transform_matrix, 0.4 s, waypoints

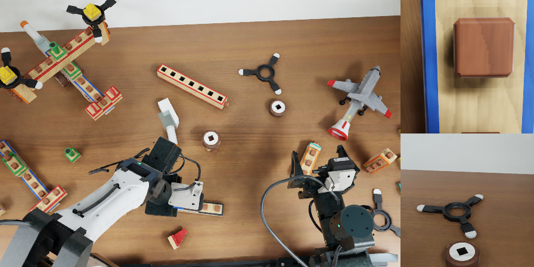R 243 -236 187, 99 6 -10, 6 -100 0, 96. L 178 97 36, -5 -23 -97, -99 16 1, 54. Camera 30 27 893, 36 -1 -93, -5 -100 -1
right matrix: 0.101 0.061 0.993 0.243 0.002 -0.998 0.061 -0.236 0.995 -0.005 -0.101 0.187; gripper: 0.096
left matrix: -0.149 -0.988 -0.046 0.178 -0.961 0.156 -0.229 0.097 0.233 0.010 -0.972 0.036; gripper: 0.054

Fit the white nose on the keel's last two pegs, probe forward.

right matrix: 0.101 0.061 0.993 0.243 0.001 -0.998 0.061 -0.236 0.995 -0.005 -0.101 0.187
left matrix: -0.154 -0.988 -0.019 0.187 -0.957 0.154 -0.248 0.098 0.248 -0.020 -0.969 0.096; gripper: 0.055
